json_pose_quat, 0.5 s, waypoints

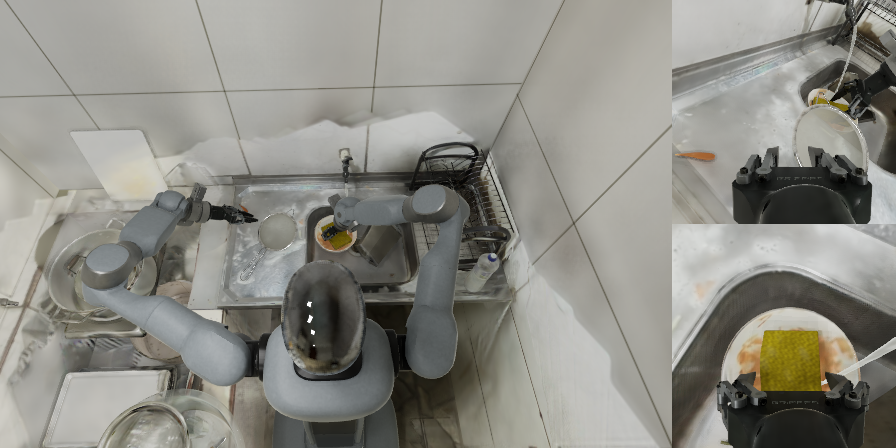R 562 -26 68, 27 15 -95, 48 -88 0, 90. L 564 276 204, 26 -73 -64, -74 -57 35, 39. Camera -193 -18 1344, 53 -1 -85, -3 -100 -1
{"right": {"position": [0.562, -0.026, 0.068], "rotation": [0.038, -0.957, -0.244, -0.152], "gripper": 0.090}, "left": {"position": [0.564, 0.276, 0.204], "rotation": [0.320, 0.841, -0.334, 0.282], "gripper": 0.039}}

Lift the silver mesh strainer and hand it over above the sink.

{"right": {"position": [0.548, -0.033, 0.138], "rotation": [0.044, -0.955, -0.242, -0.164], "gripper": 0.089}, "left": {"position": [0.572, 0.245, 0.178], "rotation": [0.297, 0.847, -0.336, 0.286]}}
